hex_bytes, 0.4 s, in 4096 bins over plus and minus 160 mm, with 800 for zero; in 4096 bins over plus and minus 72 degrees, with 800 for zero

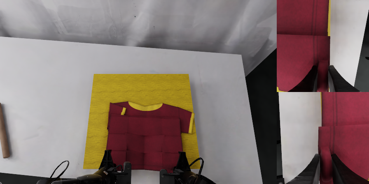R 142 774 16, -14 96 23, 3 -23 97, 13. L -98 774 25, 14 96 25, -2 25 -97, 13. Camera 899, 0 91 42, 100 0 0

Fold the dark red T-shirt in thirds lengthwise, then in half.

7FA79985383480480BE8D7F18638587CA7FA7F2E5C
